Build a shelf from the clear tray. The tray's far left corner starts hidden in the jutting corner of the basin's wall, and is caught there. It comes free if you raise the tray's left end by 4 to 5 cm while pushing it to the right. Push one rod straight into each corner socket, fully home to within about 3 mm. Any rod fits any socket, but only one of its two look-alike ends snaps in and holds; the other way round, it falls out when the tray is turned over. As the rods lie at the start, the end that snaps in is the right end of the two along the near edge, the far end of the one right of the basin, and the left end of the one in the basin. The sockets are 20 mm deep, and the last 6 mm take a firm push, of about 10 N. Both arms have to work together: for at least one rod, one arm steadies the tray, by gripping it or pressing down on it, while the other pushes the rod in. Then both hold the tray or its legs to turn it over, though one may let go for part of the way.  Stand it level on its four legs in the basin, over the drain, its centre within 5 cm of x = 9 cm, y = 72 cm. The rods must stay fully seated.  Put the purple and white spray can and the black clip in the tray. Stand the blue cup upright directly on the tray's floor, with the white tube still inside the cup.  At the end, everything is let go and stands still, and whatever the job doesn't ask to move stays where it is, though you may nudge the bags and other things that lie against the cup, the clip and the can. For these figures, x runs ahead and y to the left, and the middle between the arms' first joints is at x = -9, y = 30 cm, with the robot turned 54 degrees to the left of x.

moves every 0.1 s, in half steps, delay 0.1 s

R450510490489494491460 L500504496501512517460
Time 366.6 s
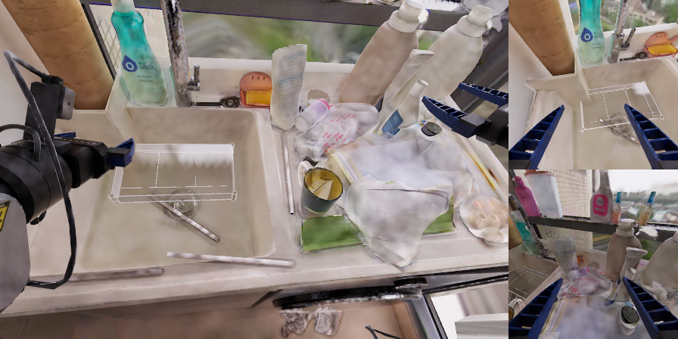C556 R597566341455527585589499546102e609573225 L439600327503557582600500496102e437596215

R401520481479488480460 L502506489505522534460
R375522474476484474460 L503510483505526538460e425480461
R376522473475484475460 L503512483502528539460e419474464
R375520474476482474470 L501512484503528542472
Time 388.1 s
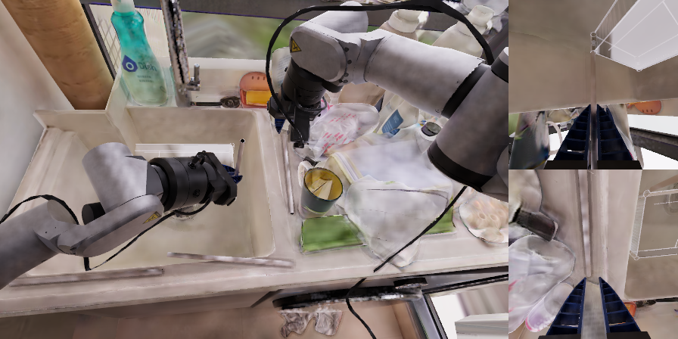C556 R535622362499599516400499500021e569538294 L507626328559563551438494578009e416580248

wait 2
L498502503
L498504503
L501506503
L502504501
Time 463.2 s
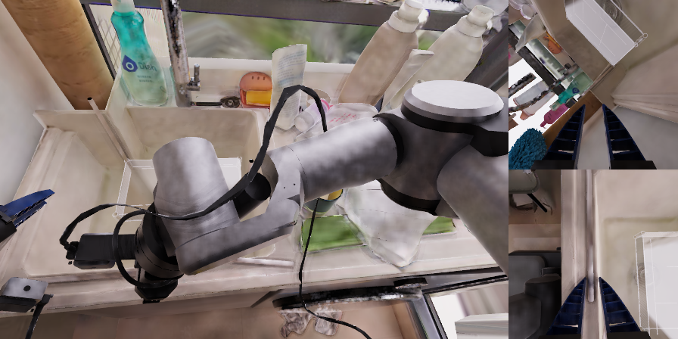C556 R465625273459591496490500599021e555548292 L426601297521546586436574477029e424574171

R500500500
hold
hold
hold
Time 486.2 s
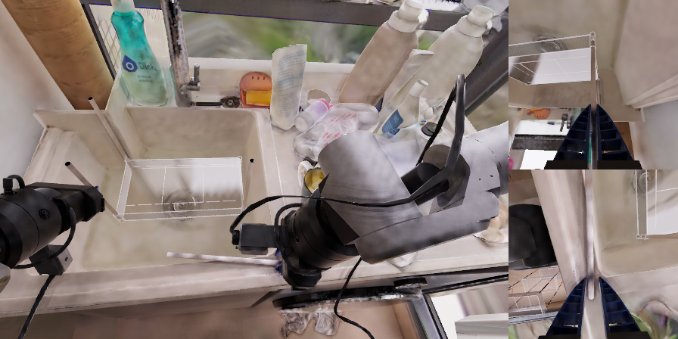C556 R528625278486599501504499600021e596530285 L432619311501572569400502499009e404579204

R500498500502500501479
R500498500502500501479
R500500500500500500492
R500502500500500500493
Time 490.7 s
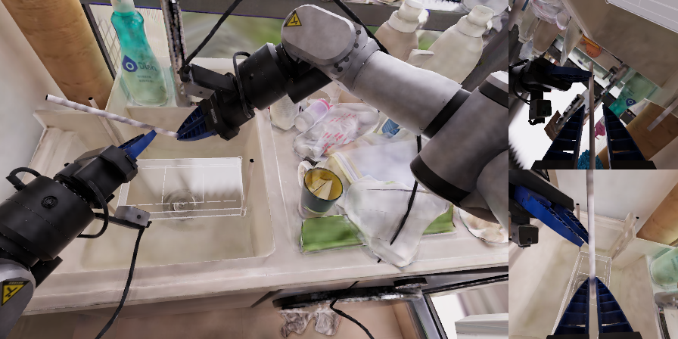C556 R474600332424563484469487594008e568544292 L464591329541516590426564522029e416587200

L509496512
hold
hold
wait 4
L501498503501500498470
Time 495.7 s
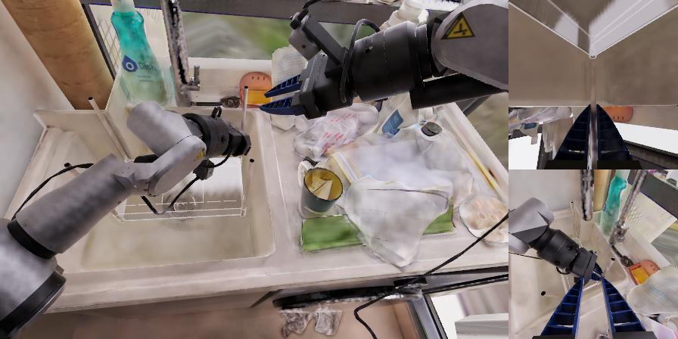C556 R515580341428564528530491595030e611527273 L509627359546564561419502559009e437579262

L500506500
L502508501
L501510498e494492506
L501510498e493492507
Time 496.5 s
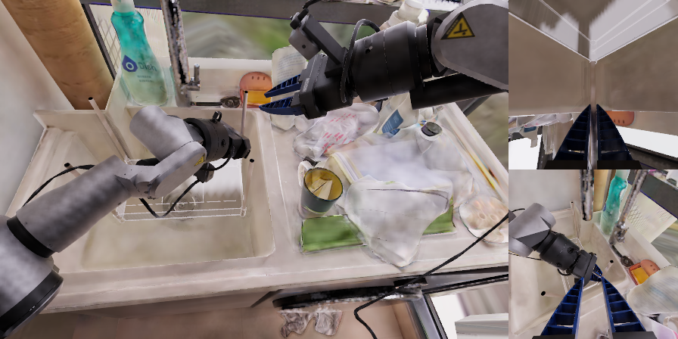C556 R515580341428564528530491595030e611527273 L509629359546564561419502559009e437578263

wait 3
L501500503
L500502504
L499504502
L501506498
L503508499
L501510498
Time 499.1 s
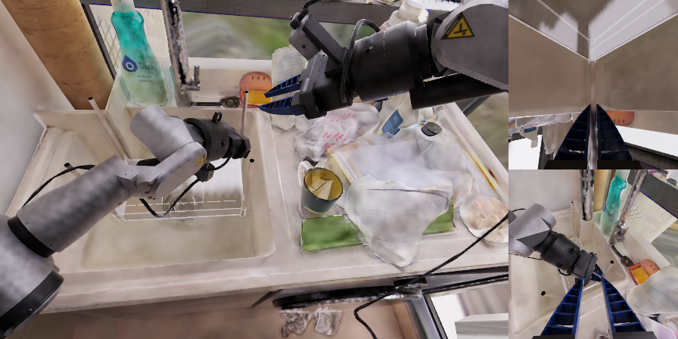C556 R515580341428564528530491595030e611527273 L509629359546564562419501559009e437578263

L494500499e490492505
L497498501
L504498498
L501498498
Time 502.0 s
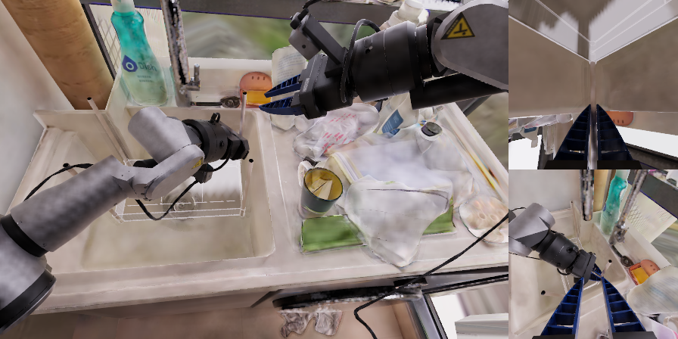C556 R515580341428564528530491595030e611527273 L508630358546564561419501559009e435577263

L501492506
L502492504
L502494504
L502494504
L502492504
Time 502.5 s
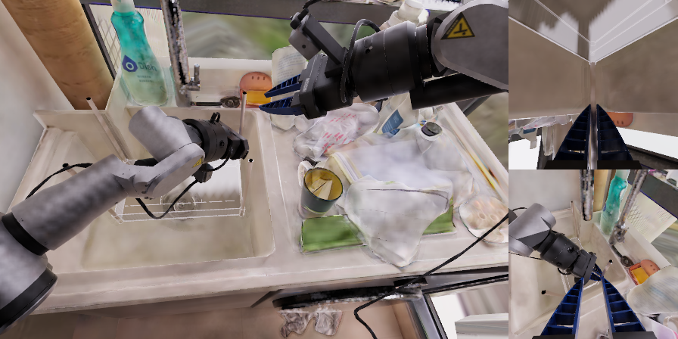C556 R515580341428564528530491595030e611527273 L508630359546564561419501559009e435577263

L502492504
L502492504
L502492504
L502496501
L500500500504502498492
L500506500
L497514498
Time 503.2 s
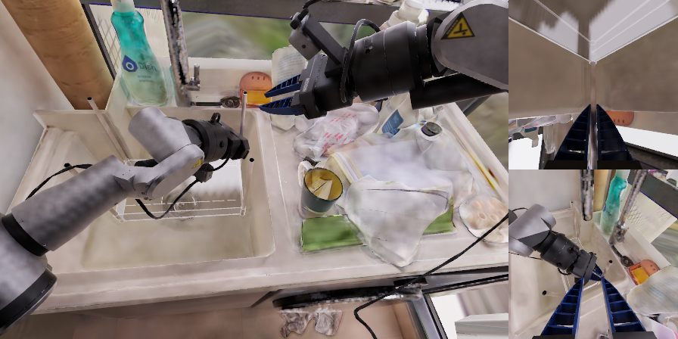C556 R515580341428564528530491595030e611527273 L508630359547563562420501560009e436577263

L497518498499500502492
L496520495
L494518494496498502492
L493518493
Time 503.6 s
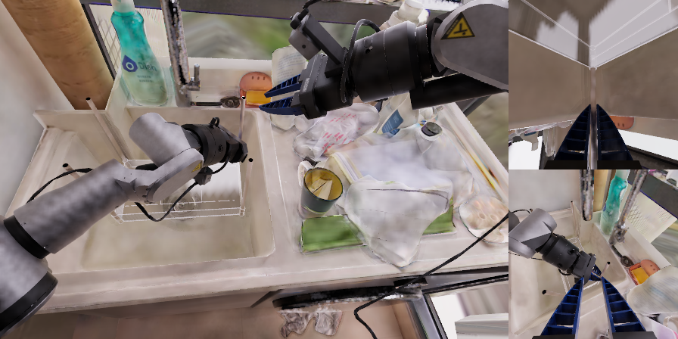C556 R515580341428564528530491595030e611527273 L508633358546564562420500560009e436578263

L493520493
L493522493
L491524492496500502492e496496502
L493522493e495494504
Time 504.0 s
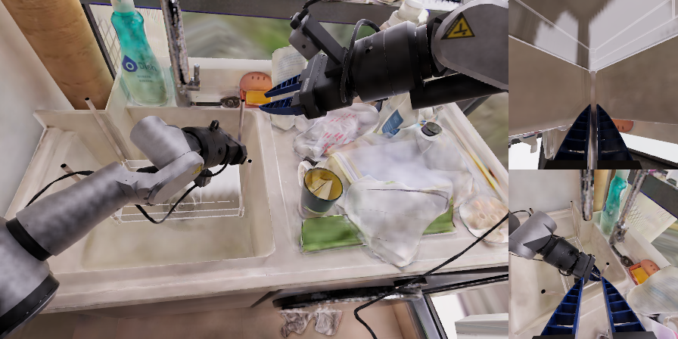C556 R515580341428564528530491595030e611527273 L508634358546564562420501559009e436578263

L489526491495500504492
L487530487492498505492
L500500500500500500492
hold
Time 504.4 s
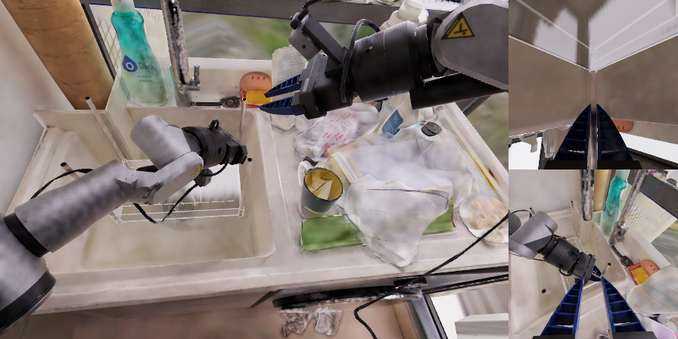C556 R515580341428564528530491595030e611527273 L508634359546564562420501559009e436577263

hold
hold
L498504499500500500522
L498504499500500500522
L498502499500500500516
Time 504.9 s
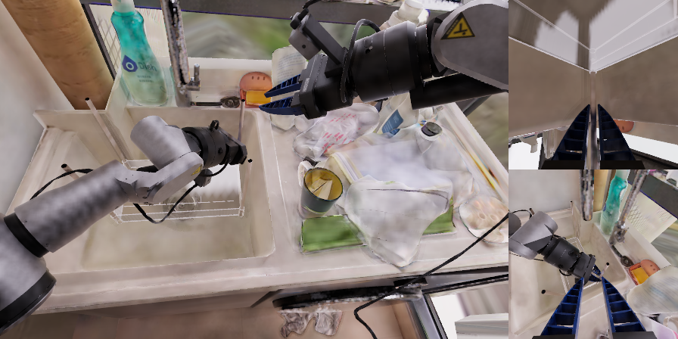C556 R515580341428564528530491595030e611527273 L508635358546564562420501560020e436577263

hold
hold
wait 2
L484468473
L468438450502502501500
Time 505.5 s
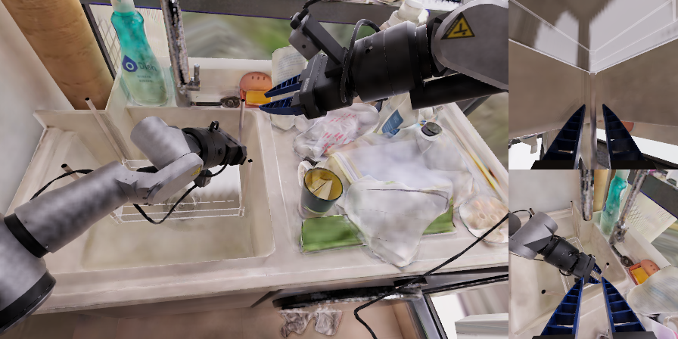C556 R515580341428564528530491595030e611527273 L507634357546564561420501560029e434577262

L454454429506506506500
L452482414507508507500
R491538518497504498500 L448502405506510509500
R485576535493506496500 L450504406508510510500
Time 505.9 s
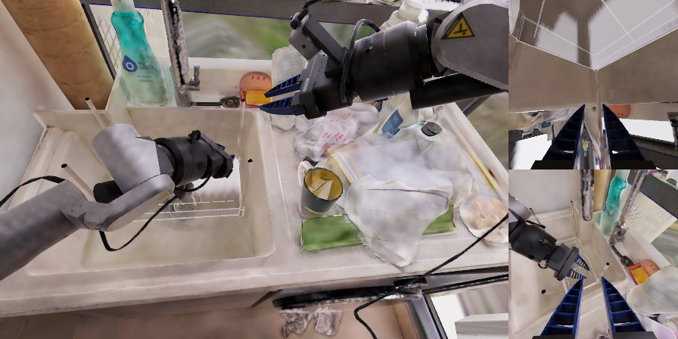C556 R515582343429564529531491595030e609529275 L498626340547563562424494564029e417579250

R477596537490504496500 L453506405508512510500
R476592542492504498500 L456508400506512509500
R478594540491506499500 L499516417493522507500
R479596538489506498500 L546526432478532505500e482460548
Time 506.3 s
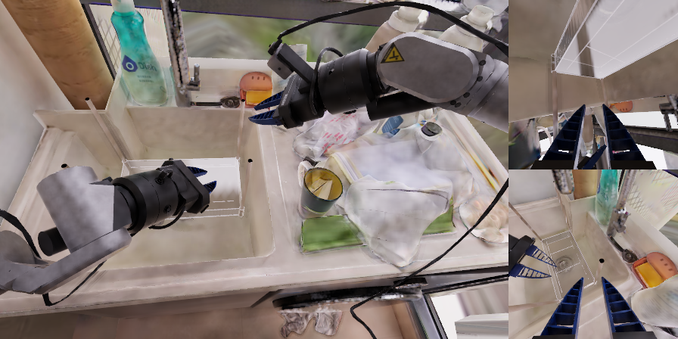C556 R511601351431567528534496594030e600538280 L492629320550565557432489573029e407576242

R486558522494502499500 L577518463475536503500
R492518505e485520502 L587520481474534505500
L556508497485520502500
R495500497 L518498504497506501500
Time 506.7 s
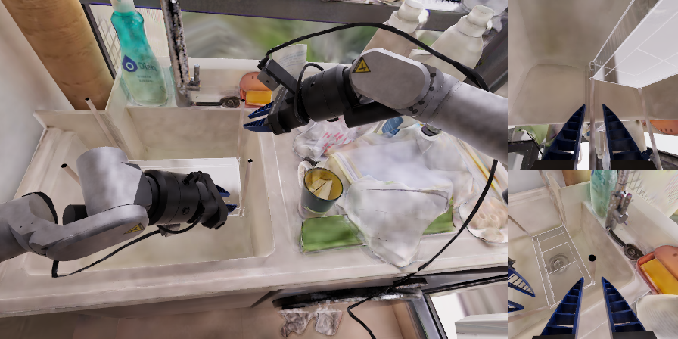C556 R510609354432568527535498594030e595544283 L507632314559574533450502586029e409571253

R497502498 L498500503
R497500498
hold
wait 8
R487516506502500501500 L512516507503498502500
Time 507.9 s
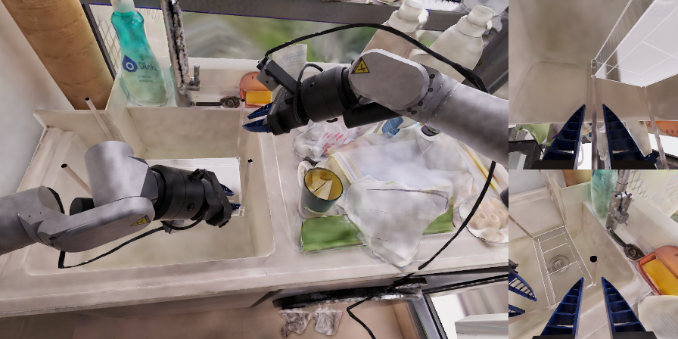C556 R509609354432568527535499594030e593545283 L506632314559574533450501586029e412571255

R477530511505498503500 L526532516506498506500
R469540512 L535542512
R471540513 L533540515
R481522507 L519522512
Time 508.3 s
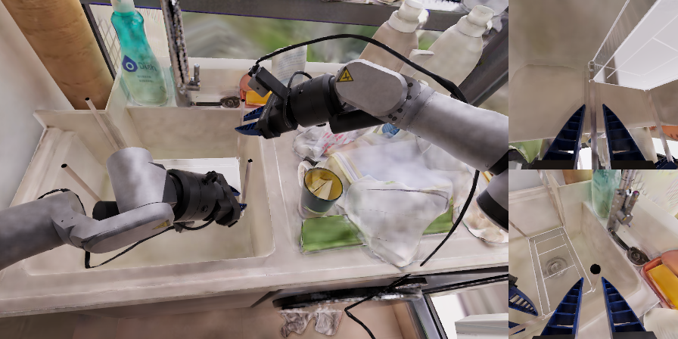C556 R503615356431567527534497594030e590549284 L512639318556575535449498586029e417574256

R496506502 L508506502
hold
hold
R503500502
R503500502
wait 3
R502500501500500500495 L501500498500500500495
R502500501500500500495 L501500498500500500495
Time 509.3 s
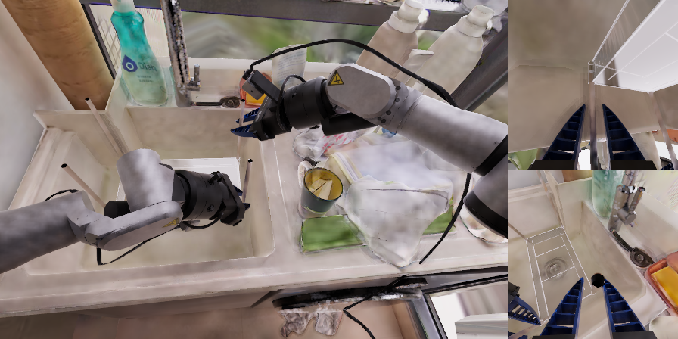C556 R503616357431567527534497594028e587550285 L513640318556575535449498586028e419575257

R502500501500500500492 L501500498500500500492
R500500500499500502492 L501502498500500500492
R500500500499500502492 L501502498500500500492
R498502499500500500492 L499502497500498500492
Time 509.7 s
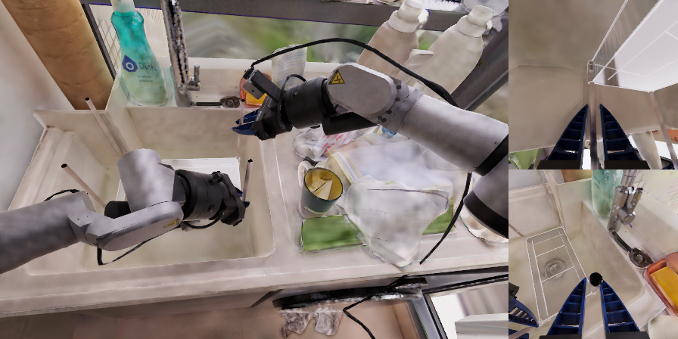C556 R503616357431566528534497594018e587550285 L513640318556575536449497586018e419575257

R497502498500500500493 L498500499500498500492
R497502498500500500494 L499500497498500499494
R498502499500500500495 L500500500498500499495
R499502497500500500495 L499500502500500500495
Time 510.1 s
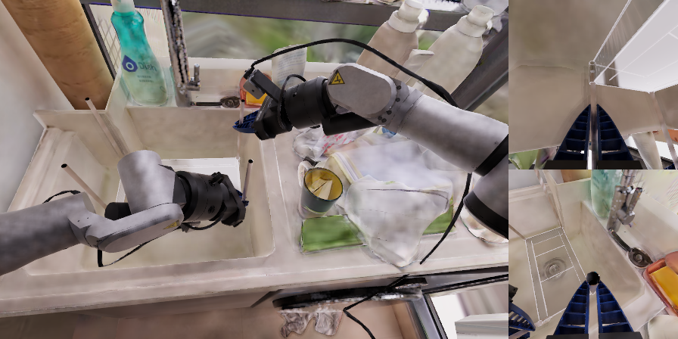C556 R503616357431566528535497594009e588550285 L513640318556575535449498586009e419575257

R499502497500500500495 L499500502500500500495
R499502497500500500495 L499500502500500500495
R499502497499500502506 L499500502500500500506
hold
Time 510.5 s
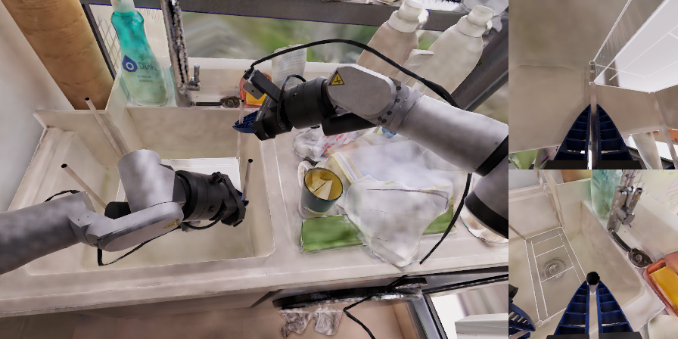C556 R503616357430566528535497594008e588550284 L513640318557575535449498586009e419575257

hold
hold
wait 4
R491478492502496497500 L496476495502500492500
R484456488505494496500 L495452490502500485500
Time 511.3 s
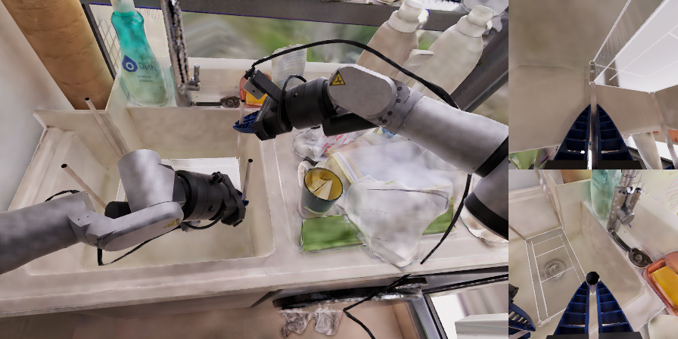C556 R503615356431567528535497594009e588549285 L512639317558574535449499586009e417574256

R481438486508494495500 L495434490501500479500
R482434487508494495500 L496430488502502478500
R480430487508492495500 L490426489503500476500
R478430486508492495500 L490424486501498475500
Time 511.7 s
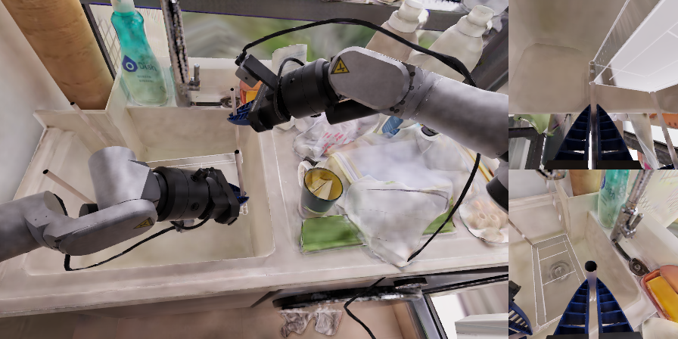C556 R498603353431568527530493595009e590542286 L512625314569563535450506586009e409570253

R476430485509494494500 L490422486500498474500
R474430484507494493500 L490422486500498474500
R473430483507494493500 L487422487501496472500
R472430485507494493500e489472510 L486422484499494471500
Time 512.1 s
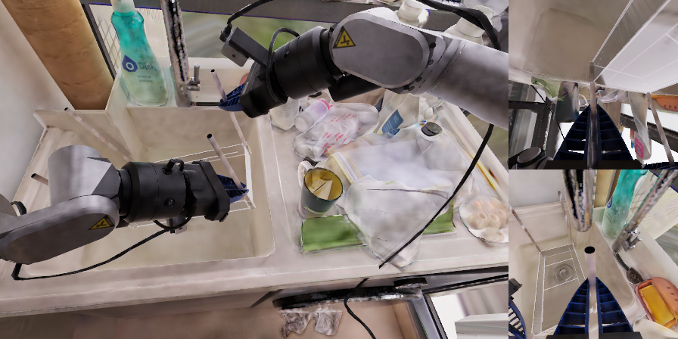C556 R493589349434570527526488596009e590534288 L510610311580549536451517586009e400565248

R468436483507494493500e485476509 L484426483497494470500
R462436481508494495500 L485424486497494470500
R467442477509496494500 L488430481496490469500
R471446478510498492500 L492434479494490468500
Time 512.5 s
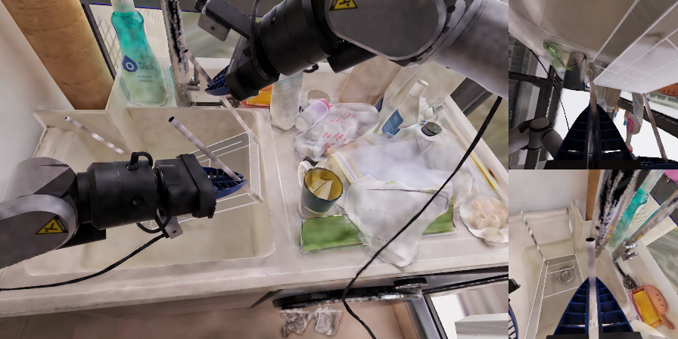C556 R488579346436572528523483596009e587528290 L508596308586533538452528583009e394560243

R476456474511496490500 L496442476492490467500e492530441
R477460472512498491500 L498444477492488467500
R477468472512498491500 L494450475489486465500
R475474473512496491500 L491454476488488467500
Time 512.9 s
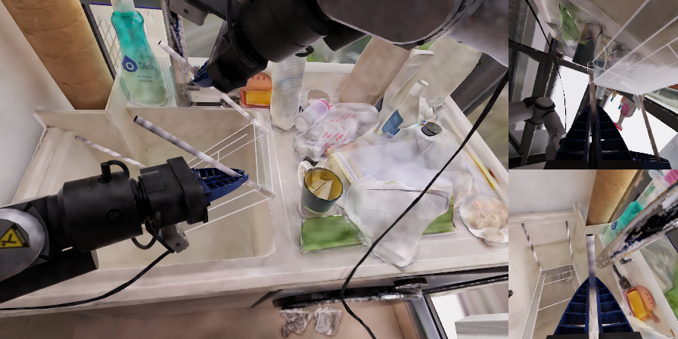C556 R483570340442574533521474594009e583522291 L507583302589513544455545577009e395567228

R467482477512496491500 L480462478484486464500
R460486478512494491500 L474466481486486466500
R449494480511492493500 L461476488481486467500
R441498485510492495500e447508514 L451480491478486467500
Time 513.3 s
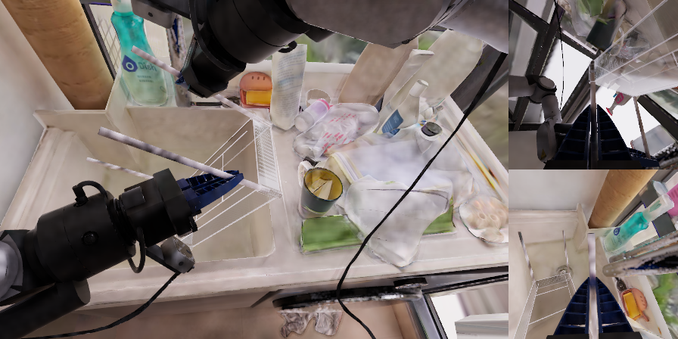C556 R475569335445575537516466593009e576519293 L502576298586497551462563567009e402577209

R437504487508490495500e441512513 L445486490475484468500e542516409
R433508487507490497500 L442490490470484469500e536504414
R435514491508490495500 L441496492467484470500
R435518488506490494500 L441500492467486470500
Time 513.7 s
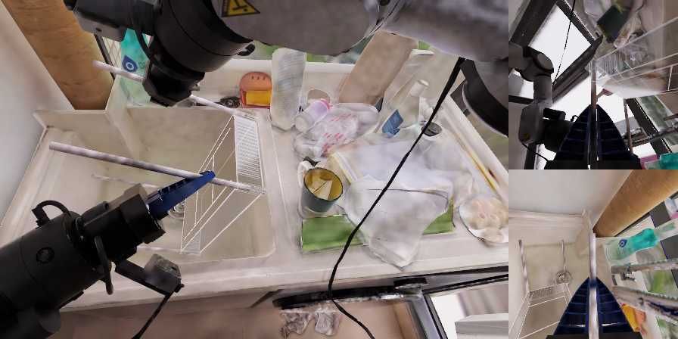C556 R464571333446576537509461592009e566521295 L493575296579491560470581551009e408579195

R438522490505490496500 L444506491466490472500
R440524491506490499500 L446510492469492474500
R447530495504490498500 L451514491474494477500e517488461
R449532495504490498500 L453518492477494476500
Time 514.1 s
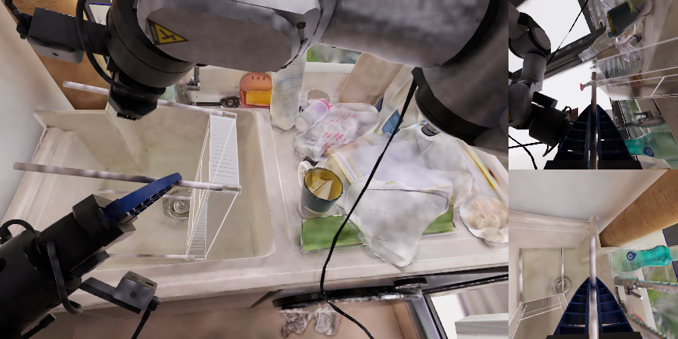C556 R451578331446576535500458591009e554523295 L480577295573491568487596526009e410575185

R455530496503492499500 L458520495480496478500
R462530497503492499500 L462520497484498481500
R478518501 L479514496490500489500
R494506501e492512498 L493512496
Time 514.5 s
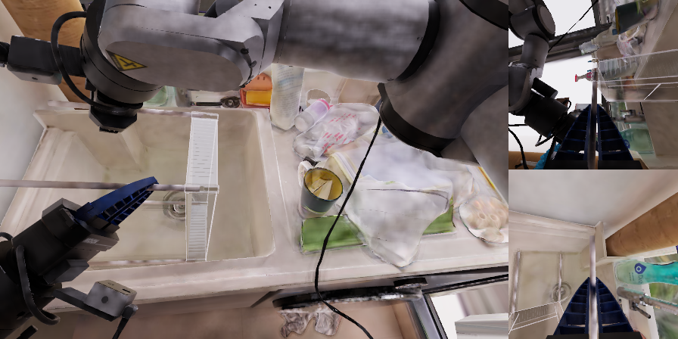C556 R444583330445576533495457590009e547526295 L474579294570489570499599517009e413575181

L498510496
L499508497
L499508497
L499508497
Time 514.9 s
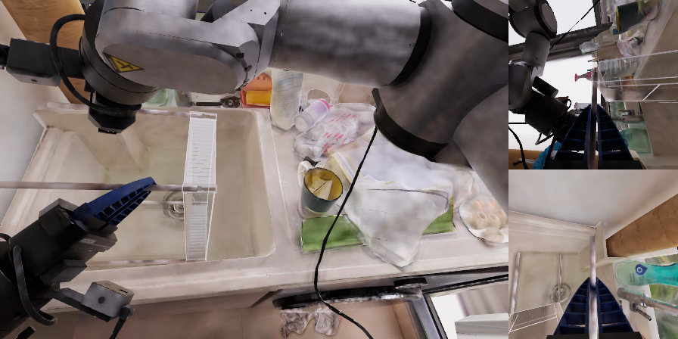C556 R444583330444576533495457590008e547527295 L473579294570489570500599516009e413575181

L499508497
L499508497
R500500500501500498527 L499508497
R500500500500500500527 L499508497
R497498501500500500516 L499508497
R498496503 L499508497
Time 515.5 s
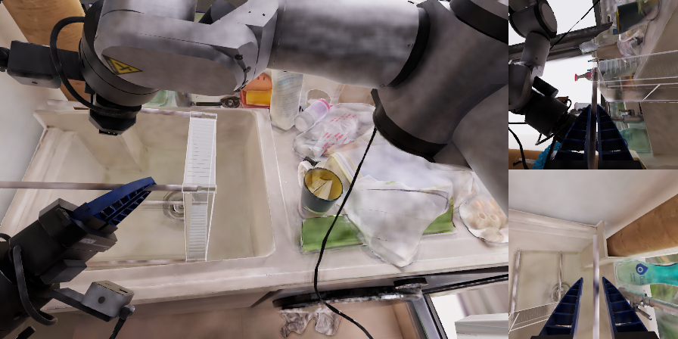C556 R444584330445577533495457590033e547528294 L473579294570489570500599516009e413575181

R497496501 L499508497
R497496501 L499508497
R497496501 L499508497
R497496501 L499508497
R497496501 L499508497
R531466488498500503500 L499508497
R565440474497498505500 L499508497
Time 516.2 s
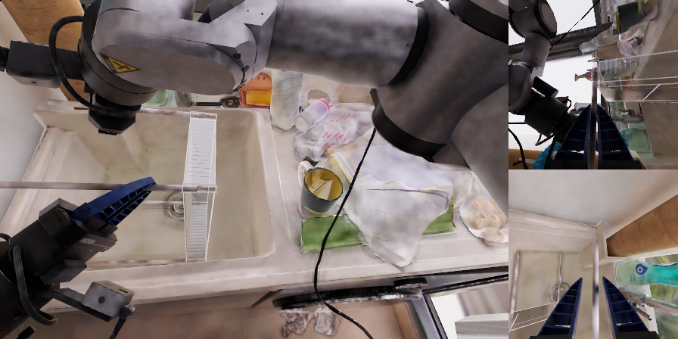C556 R446582328445577532494458591034e551527295 L473579294570489570500599516009e413575181

R593442482494498510500 L499508497
R604462484489498514500 L499508497
R612474489487500513500 L499508497
R611474491487498513500 L499508497
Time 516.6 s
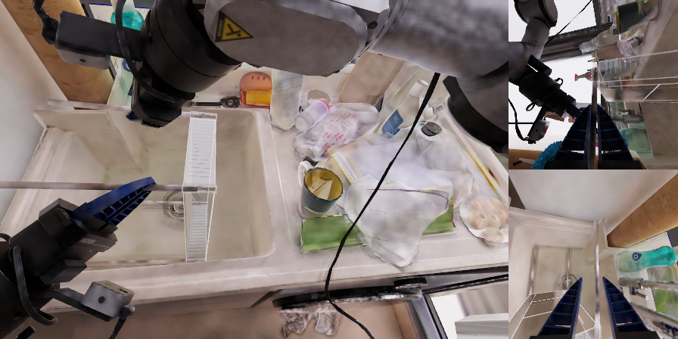C556 R466573324438574526496464593034e573525293 L473579294570489570500599516009e413575181

R611476488488498516500e624522459 L499508497
R611478488488500516500e620524447 L499508497
R601502466481500516500 L499508497
R593522452479500515500 L499508497
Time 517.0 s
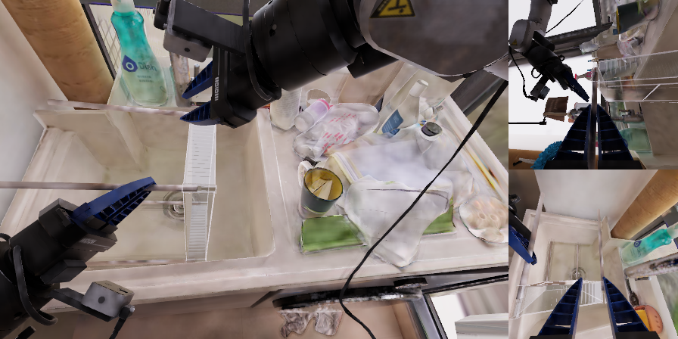C556 R487569319429569516497474597034e597528284 L473579294570489570500599516009e413575181

R584542437477498514500 L499508497
R577550432475500513500 L499508497
R557562427473498514500 L499508497
R537570424471498513500e538546441 L499508497
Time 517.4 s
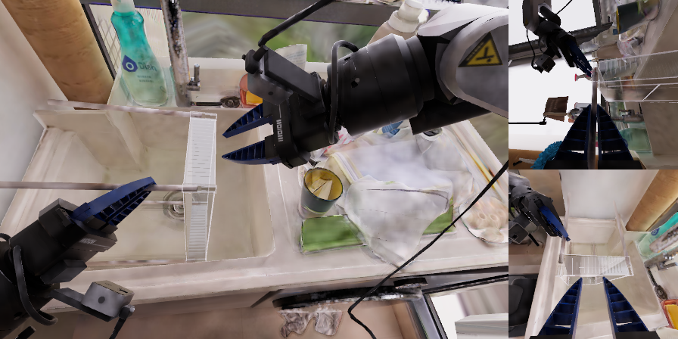C556 R500577307423563504496488599034e611532272 L473579294570489570500599516009e413575181

R501578426471498513500e511566467 L499508497
R471578428471496513500 L499508497
R475548456481496507500 L499508497
R493516489 L499508497
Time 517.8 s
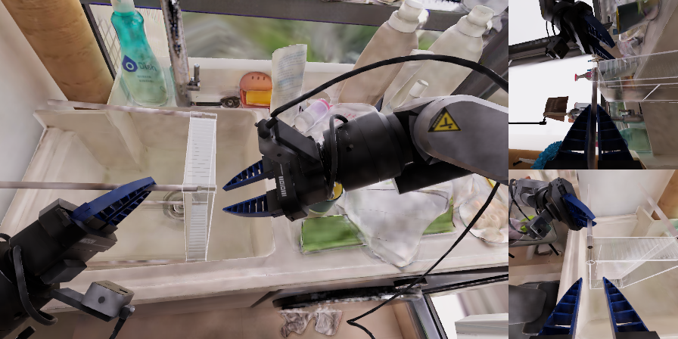C556 R499592292417555489493508599034e614543265 L473579294570489570500599516009e413575181

L499508497
L499508497
L499508497
L499508497
L499508497
L499508497
R482506498 L499508497
R465512495502498501500 L499508497
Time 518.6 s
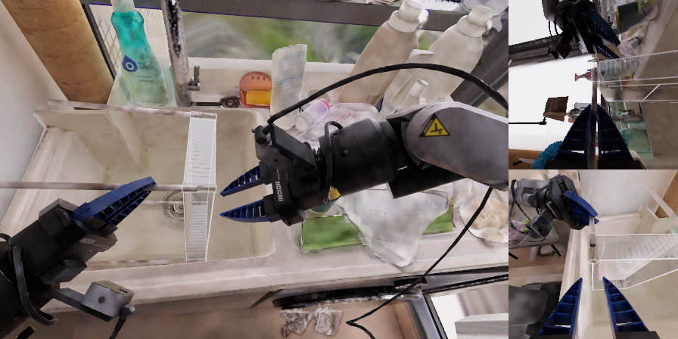C556 R498593292417555490493508599034e612546266 L473579294570489570500599516009e413575181

R459518494 L499508497
R460522496 L499508497
R461524495 L499508497
R461524495 L499508497
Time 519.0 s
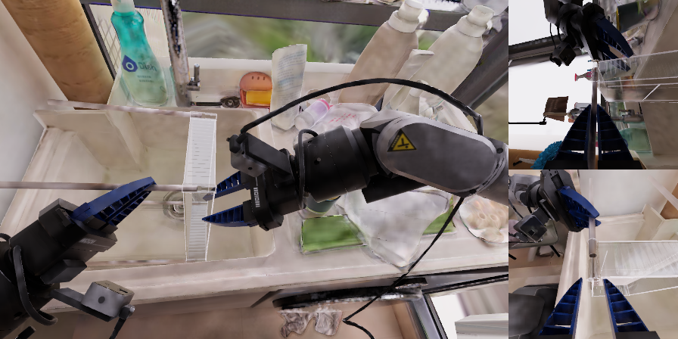C556 R490597291417555489492508599034e608550269 L473579294570489570500599516009e413575181

R479514496 L499508497
R494504499 L499508497
L499508497
L499508497
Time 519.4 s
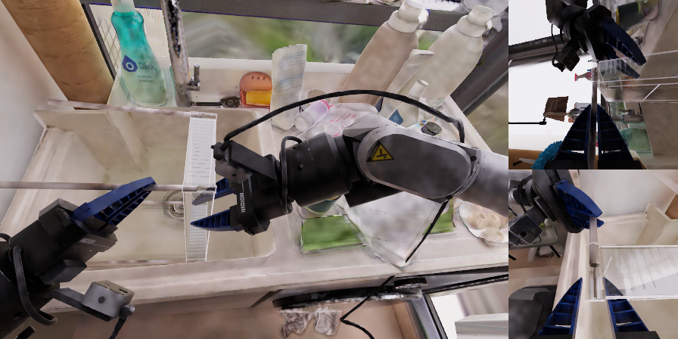C556 R487599290417555489492508599034e605552271 L473579294570489570500599516009e413575181

L499508497
L499508497
L499508497
L499508497
R499500502500500500495 L499508497
R499500502500500500495 L499508497
R498500499500500500490 L499508497
R499500497500500500490 L499508497
R499498497500500500490 L499508497
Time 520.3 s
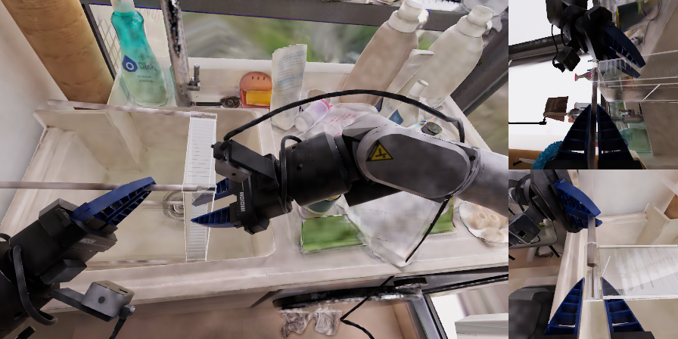C556 R487599291417555489492507599022e605552271 L473579294570489570500599516009e413575181

R499498497500500500490 L499508497
R500500500500500500491 L499508497
R500500500500500500493 L499508497
R500500500500500500495 L499508497
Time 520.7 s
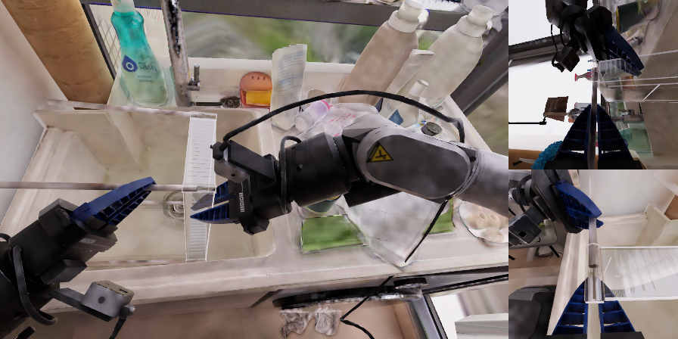C556 R487599291417555490492507599008e605552271 L473579294570489570500599516009e413575181

R501500498500500500495 L499508497
R500500500500500500495 L500508496
L500508496
L500508496
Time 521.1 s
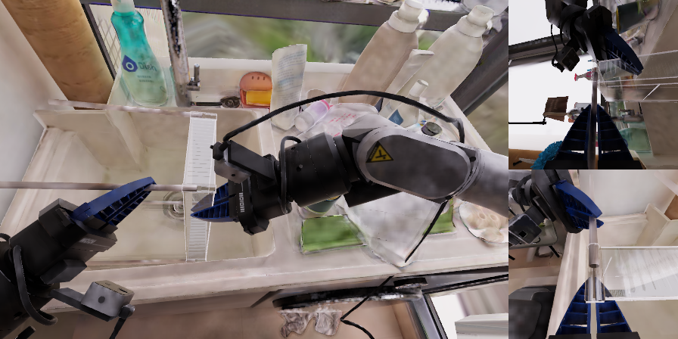C556 R487599291417555489492507599005e605551272 L473579294570489570500599516009e413575180

R500500500500500500505 L500508496
L500508496
L500508496
L500508496
L499508497
L499508497
L500508496
L500508496
R490478501500500493500 L486494496495498492500
R478456501501500487500 L470478496489494484500
R466438505505496484500 L458464500488490478500
R463434507506496483500 L454460502489488477500
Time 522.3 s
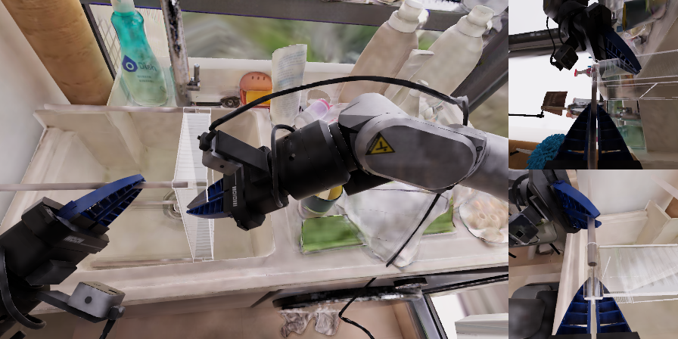C556 R484593291423563489493509599005e600546278 L468575294566486574509599510009e414573178

R459432513510498480500 L449464506487482471500
R458432514511498479500 L445466509487478468500
R457436516511496479500 L447476510485478467500
R457444516510498480500 L449486511485476467500
